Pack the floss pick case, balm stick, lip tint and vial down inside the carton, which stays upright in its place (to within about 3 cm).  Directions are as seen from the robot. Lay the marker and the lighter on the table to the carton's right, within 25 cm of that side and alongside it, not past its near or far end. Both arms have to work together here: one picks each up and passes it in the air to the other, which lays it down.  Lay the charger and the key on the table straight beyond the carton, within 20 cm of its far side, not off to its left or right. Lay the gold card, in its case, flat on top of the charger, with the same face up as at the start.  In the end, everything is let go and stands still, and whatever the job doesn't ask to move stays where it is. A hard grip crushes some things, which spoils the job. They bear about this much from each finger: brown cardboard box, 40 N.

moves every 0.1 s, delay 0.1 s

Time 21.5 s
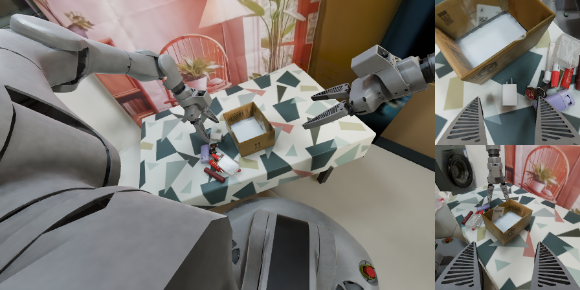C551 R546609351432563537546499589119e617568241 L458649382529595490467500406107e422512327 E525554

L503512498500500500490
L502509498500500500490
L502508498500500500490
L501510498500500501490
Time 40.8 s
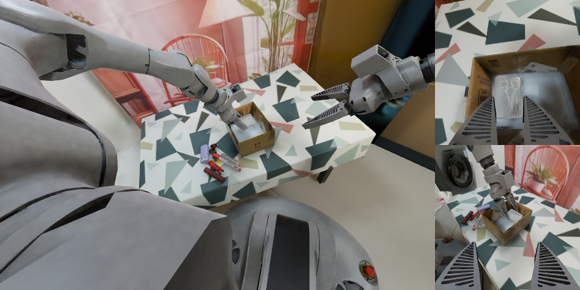C551 R546609351432563537546499589119e617568241 L492648388535590527529517406057e422505326 E525554

L501500502
L501500502
L501500501
L501500502
L501500501
L501504501
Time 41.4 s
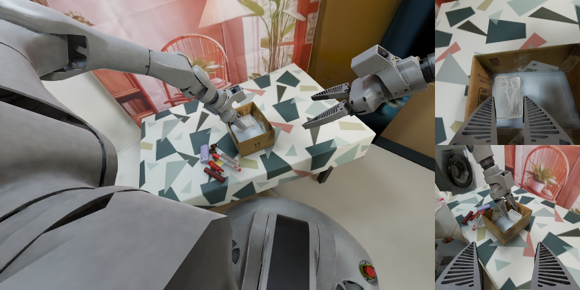C551 R546609351432563537546499589119e617568241 L492648388535590527529517406057e422506326 E525554

L501507501
L500507500
L501505501
L501505501
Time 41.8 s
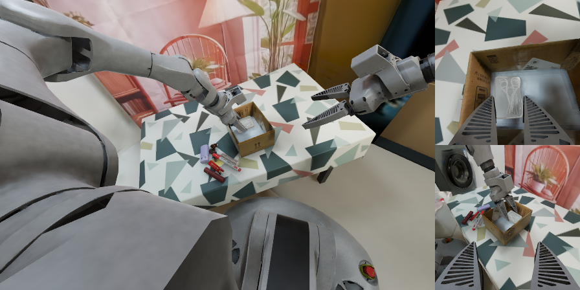C551 R546609351432563537546499589119e617568241 L492651388535590527530517406057e423507327 E525554

L501502501500501500514
L501501500500501500508
L501500500
hold
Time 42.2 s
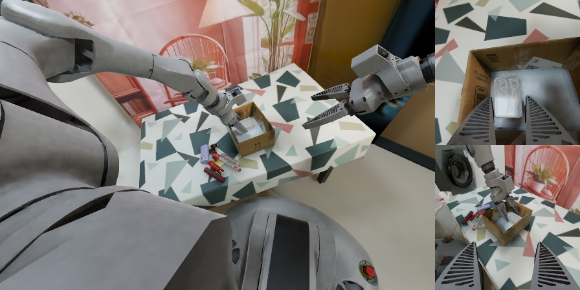C551 R546609351432563537546499589119e617568241 L492652388535590527530517406065e424507327 E525554

hold
hold
L500493500
L500488499
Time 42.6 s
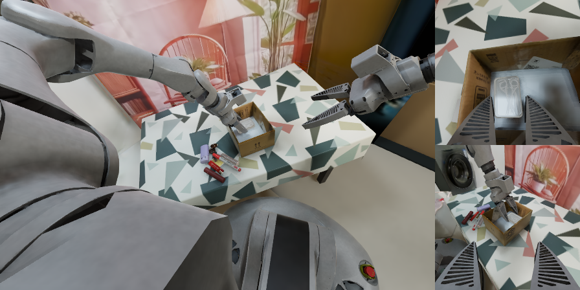C551 R546609351432563537546499589119e617568241 L492651388535590527529517406065e423507327 E525554

L498484499
L496484498
L496487499
L497493499
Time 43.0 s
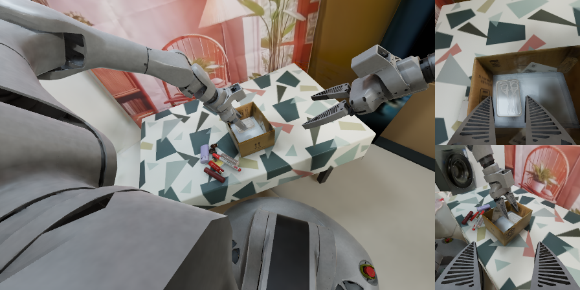C551 R546609351432563537546499589119e617568241 L492646388536589527529517406065e421504326 E525554

L497499499
L497501499
L497501499
L498501499
L497501499
L498501499
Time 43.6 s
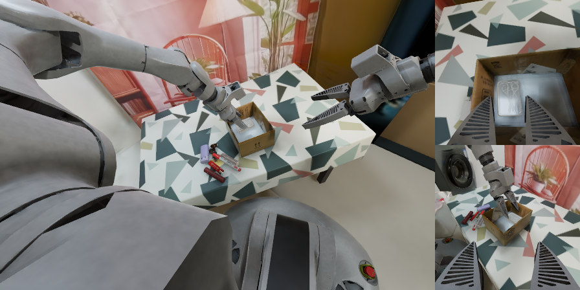C551 R546609351432563537546499589119e617568241 L492645388536589527529517406065e421504325 E525554

hold
hold
hold
L504487493499504502500e499491497
L510461479499511506500e496474490
